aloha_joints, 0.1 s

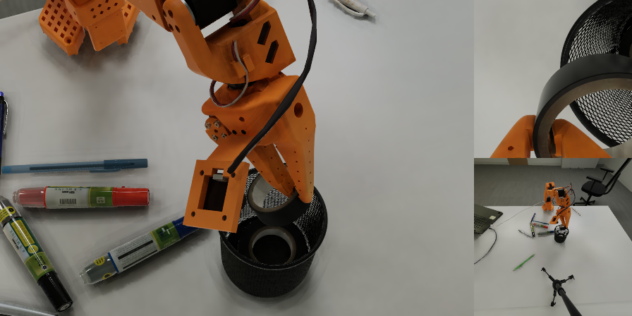R joints -23 26 -47 72 -154, 297 121 152, 57 24 -78, -51 -64 -58, 5. Camera 477 33 581, -44 12 -89, 27 96 0
[-0.394, 0.451, -0.815, 1.260, -2.691, 0.04]

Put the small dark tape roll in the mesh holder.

[-0.374, 0.494, -0.774, 1.227, -2.677, 0.00]
